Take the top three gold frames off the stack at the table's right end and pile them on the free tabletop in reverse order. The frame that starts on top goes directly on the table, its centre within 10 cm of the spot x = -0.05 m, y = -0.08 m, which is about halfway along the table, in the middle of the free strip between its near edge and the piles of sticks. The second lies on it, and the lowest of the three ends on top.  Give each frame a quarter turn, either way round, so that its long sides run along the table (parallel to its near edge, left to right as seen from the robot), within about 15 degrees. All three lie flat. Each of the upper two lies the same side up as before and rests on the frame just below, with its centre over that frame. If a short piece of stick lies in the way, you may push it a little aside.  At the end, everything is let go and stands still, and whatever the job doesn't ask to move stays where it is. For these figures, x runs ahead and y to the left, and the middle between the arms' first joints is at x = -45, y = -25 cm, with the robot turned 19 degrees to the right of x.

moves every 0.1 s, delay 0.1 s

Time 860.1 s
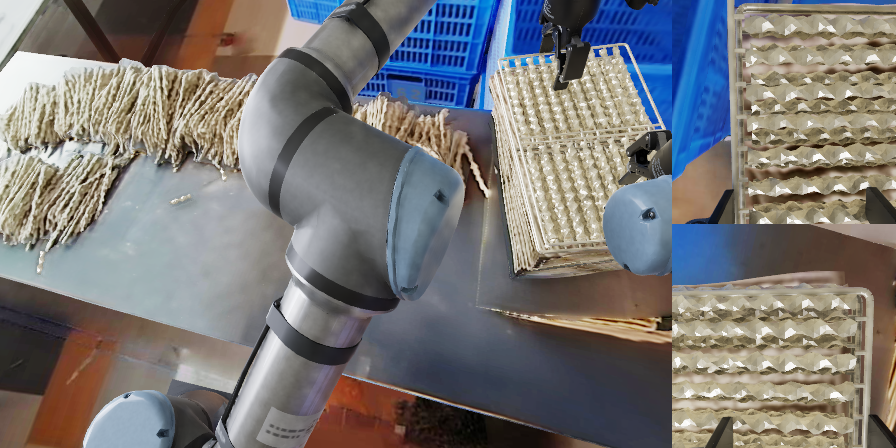C562 R590649323502600509505509401088 L575648391509599496505495400088

R489498500501495500500 L482497489499496499500
R488498499501495500500 L480497488499496500500
R487498499501495500500 L479497488499495500500
R487498499501495500500 L479498488499495500500
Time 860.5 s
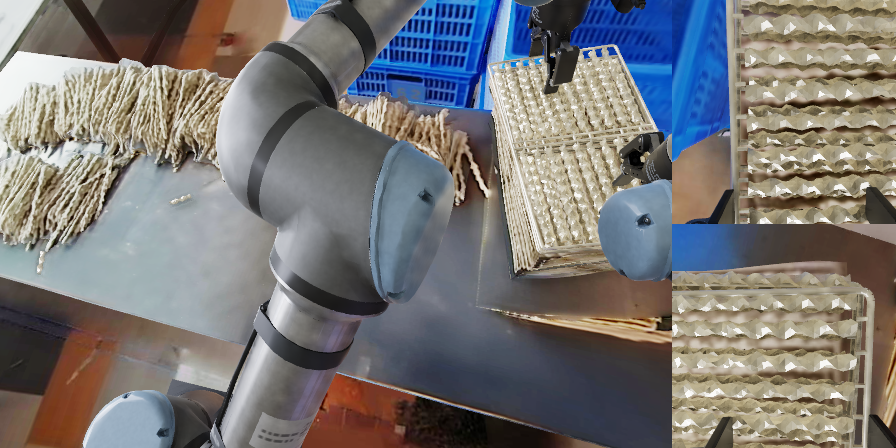C562 R588649322502600509509509401088 L570648390509599496508495400088

R487498499501495500500 L478498488499495500500
R489498499501496500500 L483498489499497499500
R489498500501496500500 L483498489499497499500
R489498500501496500500 L483498489499497499500
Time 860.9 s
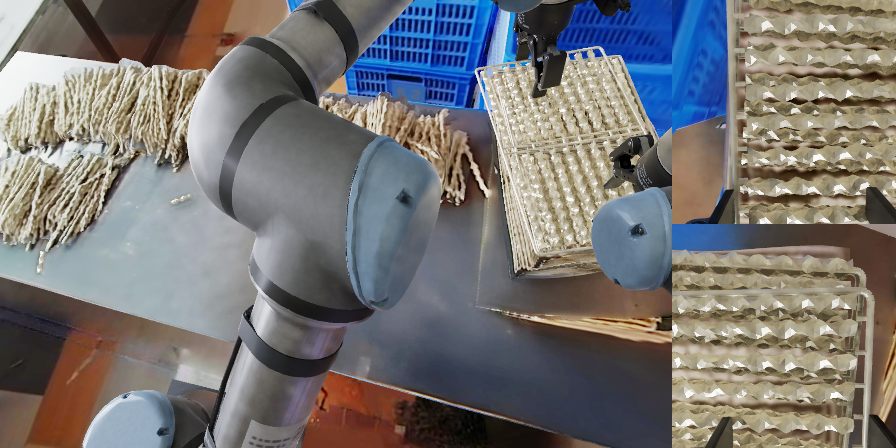C562 R585649321501600509513509401088 L565648388509599496512495401088

R488498500501495500500 L482498488499496499500
R487497499501495500500 L481497488499496499500
R487497499501495501500 L480497487499495500500
R487497499501495501500 L480497487499495500500
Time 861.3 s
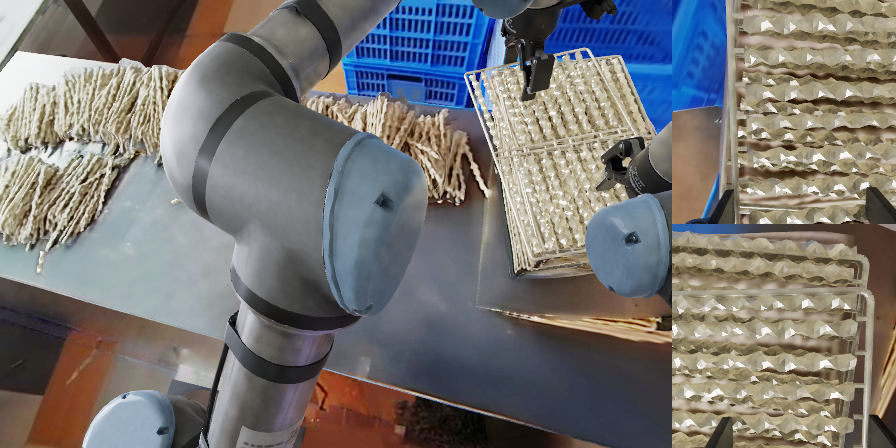C562 R583649320501600509516509402088 L560648387510599497515495401088

R487498499501495501500 L480498487499495500500
R486498500502495501500 L479498487499496500500
R488498500502496500500 L484498489499497499500
R488498501502496500500 L484498489499497499500
